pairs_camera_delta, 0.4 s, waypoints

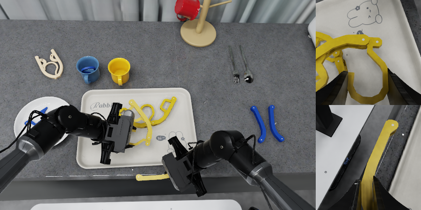R 37 196 676, -55 51 67, -46 -85 26, 12. L -83 92 694, 58 24 78, -18 97 -17, 46. Camera 745, 6 -46 -89

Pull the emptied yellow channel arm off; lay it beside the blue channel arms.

R: position x=+39 y=-28 z=+5 rotation rx=-1.5 ry=+6.3 rz=+19.8 grip=-12 | L: position x=-15 y=+13 z=+0 rotation rx=-7.8 ry=-3.3 rz=-18.2 grip=-45
